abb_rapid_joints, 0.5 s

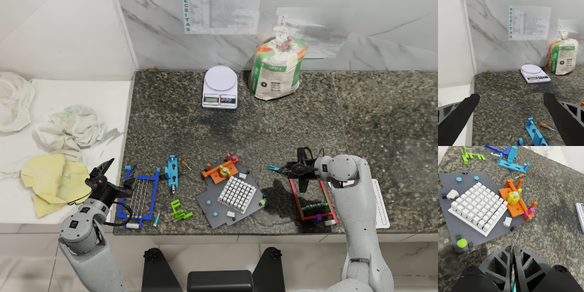R joints -62 -42 77 -86 0 -2 82, 478 -223 161, 26 67 -70, 93 1 36, 0. L joints 94 -84 -124 -128 4 49 -54, 461 292 272, 93 -28 -25, -28 -96 3, 82. Camera 8 12 1236, 47 -2 -88, -2 -100 2
T_ROB_R: MoveAbsJ [-62.1,-41.6,76.9,-85.9,0.5,-1.8,82.5], vmax, fine, tool0;
T_ROB_R: g_MoveTo 0.0;
T_ROB_L: MoveAbsJ [93.8,-83.5,-124.0,-128.1,3.8,49.3,-53.9], vmax, fine, tool0;
T_ROB_L: g_MoveTo 82.2;

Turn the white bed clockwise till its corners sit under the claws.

T_ROB_R: MoveAbsJ [-40.8,-45.2,52.1,-72.7,-1.4,-15.0,89.4], vmax, fine, tool0;
